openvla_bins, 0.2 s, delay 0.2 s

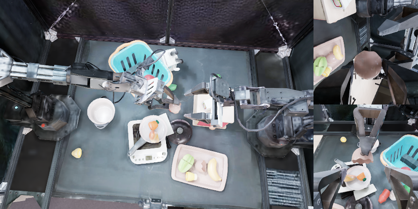R 99 1 683, -89 8 44, 8 -94 33, 63. L 53 1 689, 87 28 41, 47 -24 -85, 41. Camera 923, 2 -34 -94

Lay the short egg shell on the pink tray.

122 129 131 128 128 128 249 128 128 128 128 128 128 0
